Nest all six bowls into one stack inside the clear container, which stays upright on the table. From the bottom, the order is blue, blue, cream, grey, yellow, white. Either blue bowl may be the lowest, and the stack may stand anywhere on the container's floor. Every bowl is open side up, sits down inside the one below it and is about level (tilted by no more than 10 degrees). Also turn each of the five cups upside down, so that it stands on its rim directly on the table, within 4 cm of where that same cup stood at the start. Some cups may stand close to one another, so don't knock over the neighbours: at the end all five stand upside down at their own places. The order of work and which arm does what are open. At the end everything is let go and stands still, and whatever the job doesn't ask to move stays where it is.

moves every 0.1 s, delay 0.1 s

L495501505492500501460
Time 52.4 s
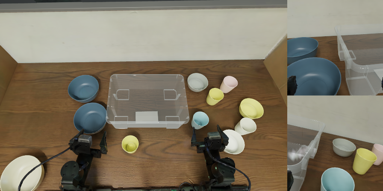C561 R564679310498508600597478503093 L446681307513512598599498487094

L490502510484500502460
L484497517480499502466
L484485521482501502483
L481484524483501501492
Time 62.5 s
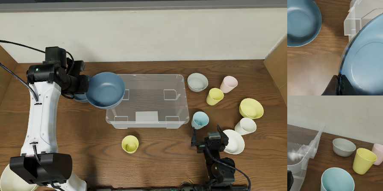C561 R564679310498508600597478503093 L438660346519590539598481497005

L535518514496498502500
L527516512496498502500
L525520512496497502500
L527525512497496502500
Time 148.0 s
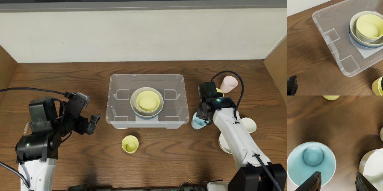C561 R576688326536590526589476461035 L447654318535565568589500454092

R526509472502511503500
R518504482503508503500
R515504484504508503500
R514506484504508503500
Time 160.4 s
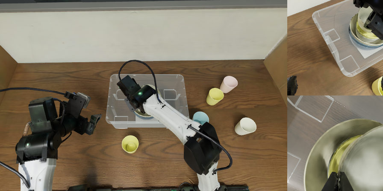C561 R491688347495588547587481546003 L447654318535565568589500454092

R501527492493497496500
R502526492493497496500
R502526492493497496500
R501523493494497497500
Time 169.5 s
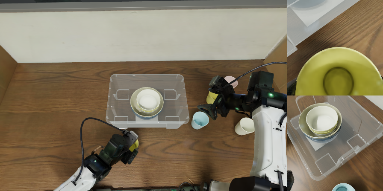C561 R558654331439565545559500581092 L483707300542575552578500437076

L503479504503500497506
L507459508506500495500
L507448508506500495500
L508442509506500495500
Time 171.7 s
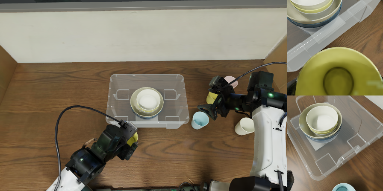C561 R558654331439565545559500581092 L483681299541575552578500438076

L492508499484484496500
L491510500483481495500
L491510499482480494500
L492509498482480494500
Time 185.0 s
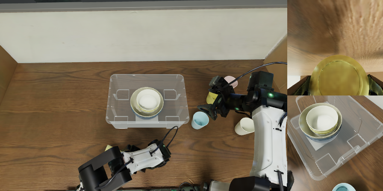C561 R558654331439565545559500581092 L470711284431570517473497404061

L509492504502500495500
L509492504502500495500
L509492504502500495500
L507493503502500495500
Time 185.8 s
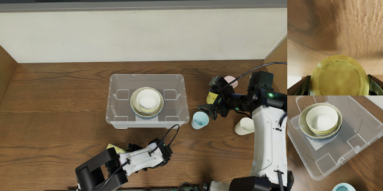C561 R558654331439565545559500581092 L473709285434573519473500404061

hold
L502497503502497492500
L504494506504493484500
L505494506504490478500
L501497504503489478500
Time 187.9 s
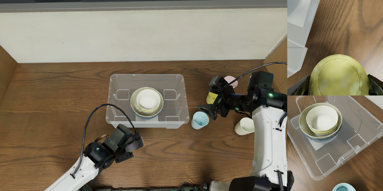C561 R558654331439565545559500581092 L480699297527589537539525411061

L506506497497490476500
L505506497497490475500
L505507497497490475500
L506507497497491475500
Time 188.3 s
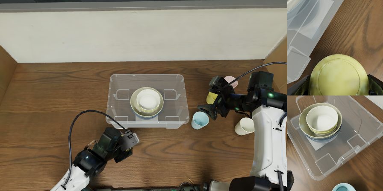C561 R558654331439565545559500581092 L481697299545576547554519418061

L506512497496491476500
L505517496496492477500
L502524493494494484500
L501527492492497491500
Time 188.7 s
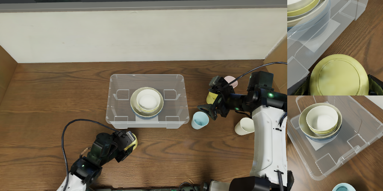C561 R558654331439565545559500581092 L483697301557560556564509424061

L500525493492498495500
L499524494493499497500
L498524494493499498500
L499523494494500499500
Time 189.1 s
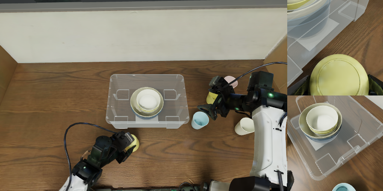C561 R558654331439565545559500581092 L483700301560557556566504425061

L499523494494500499500
L498522493494500499500
L498520493494500500500
L498516493495500500500
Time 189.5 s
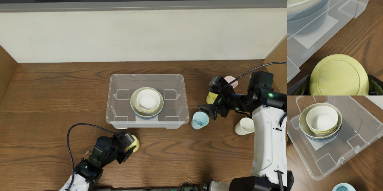C561 R558654331439565545559500581092 L484703301560557556566504425061

L498514494495500499500
L498514494496500499500
L498514493495500499500
L498512494495500500500
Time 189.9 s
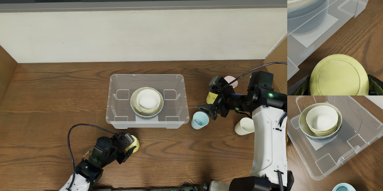C561 R558654331439565545559500581092 L483705300560558555566503425061

L499506497
L500503498
L500502499
L500502499
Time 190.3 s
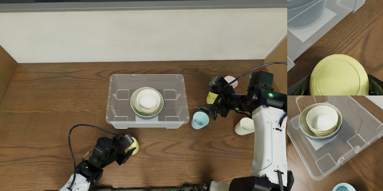C561 R558654331439565545559500581092 L483706300560559554566500425061

L500502499
L500502499
L499502499
L499502499
L499502499
L500502499
L500502499
L499502499
L499502499500500500532
L500501499500500500532
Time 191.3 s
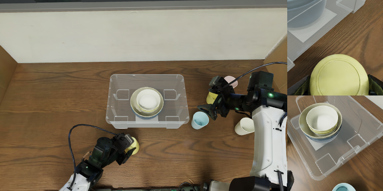C561 R558654331439565545559500581092 L483707299560559553566500425068

L501497501501500500517
L502493503
L502493504
L502494504
R502505499501505499500 L503479506504500498500
R504510498501511498500 L505464509506500497500
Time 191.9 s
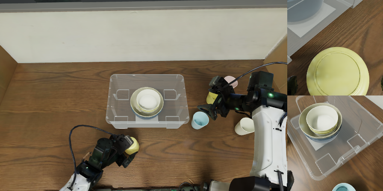C561 R558654331439565546559500580092 L483708298560561552566499425092

R504512495499514498500 L507453513509500496500
R509521494496519498500 L506450511508500497500
R512532497494522499500 L501457504503500499500
R510529497493518500500 L500468504
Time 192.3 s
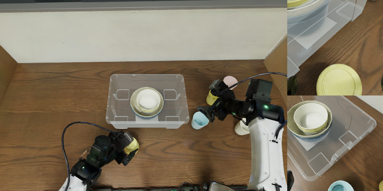C561 R560659331447564556570495571092 L483698299561558554566500425092

R511532498492519500500 L495464510503498499500
R513534500494521499500 L488462513501496501500
R511530498494518499500 L490463513502496500500
R512530497493519499500 L487462517504496500500
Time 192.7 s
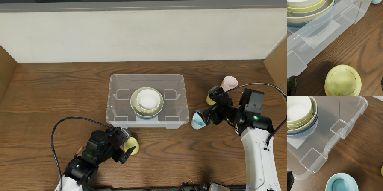C561 R563670331458568561582499558092 L480690301558561554570498428092

R513529499494519498500 L479467518502495501500
R512528498494519499500 L478469519502495501500
R511529498494518499500 L479466519503496501500
R510529498495517498500 L479466518502496501500
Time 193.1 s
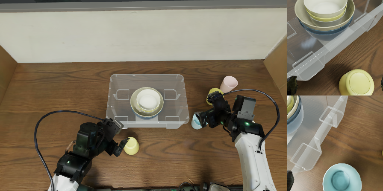C561 R566680331469571563590501543092 L473681306552562559576498435092

R509529498496516498500 L478464519503496501500
R507529498497512498500 L477464518503496501500
R506529499498508498500 L475465517502495502500
R504528499498505499500 L475465516502496502500
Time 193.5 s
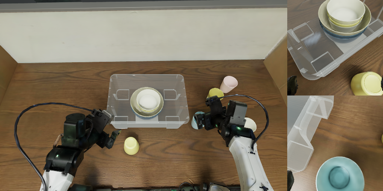C561 R568689330478573564595501531092 L464672311545564562582498443092

R502521499498503499500 L476466515503496502500
R501514498498502499500 L478469512503497501500
R501507500 L482473510503498501500
R501504500 L486478508503499501500
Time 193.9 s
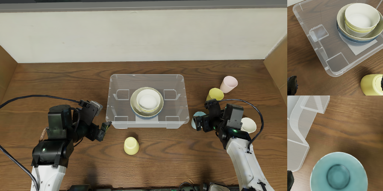C561 R569694330480574564596501529092 L455663315539565565586498450092

R501504500 L489481506502500501500
R501504500 L490484505502500501500
R500503500 L491485505
R500503500 L493486504502500501500
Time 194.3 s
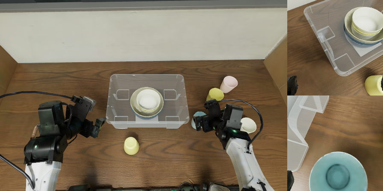C561 R569695330480574564596500529092 L450659317537565566588498453092

R500502500 L494487504
L494487504
L494488504502500501500
L495489503
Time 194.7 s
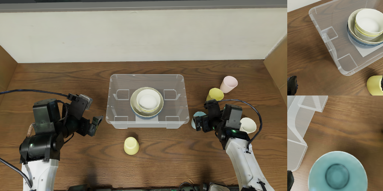C561 R569695330481574564596500528092 L448657317536565567589498454092

L497490502
L498492502
L499493502
L500494502
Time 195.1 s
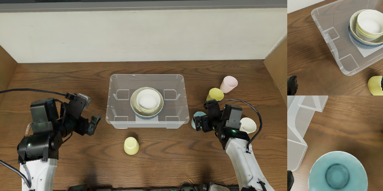C561 R569695330481574564596500528092 L447656317535565567589499455092

L500494502
L500495502
L500496501
hold
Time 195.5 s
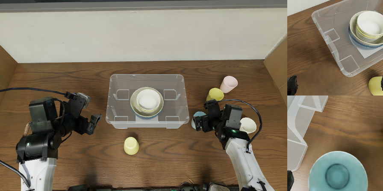C561 R569695330481574564596500528092 L447655318535565568589500454092

hold
hold
hold
R499511498
R498522495
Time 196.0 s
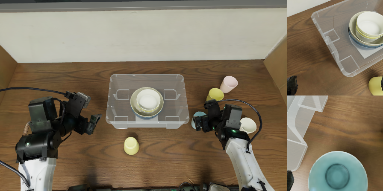C561 R569695330481574565596500528092 L447654318536564568588500453092

R498531495
R499531497
R501522501
R501516502
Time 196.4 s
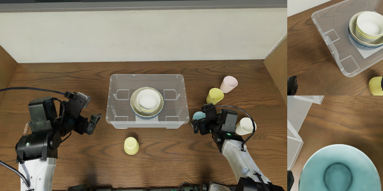C561 R569704330481574565596500528092 L447654318536564568588500453092

R501507502
R500503500
hold
hold
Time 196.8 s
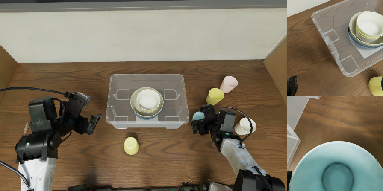C561 R569707330481574564596500528092 L447654318536564568588500453092

R501500500500500500495
R500500500500500500495
R500500500500500500492
R501500500500500500492
R500500500500500500492
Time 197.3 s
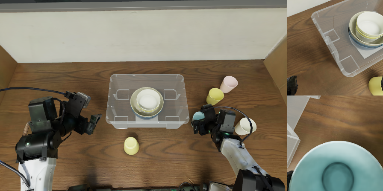C561 R569707330481575564596500528083 L447654318536564568588500453092

R500500500500500500492
R500500500500500500492
R501500500500500500492
R500500500500500500495
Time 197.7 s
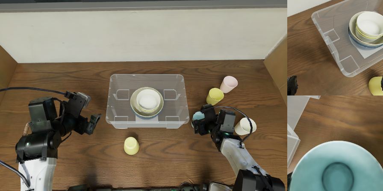C561 R569707330481575564596500528077 L447654318536564568588500453092

R500500500500500500495
R502479506503500499506
R504459512507500498500
R503448511507500498500
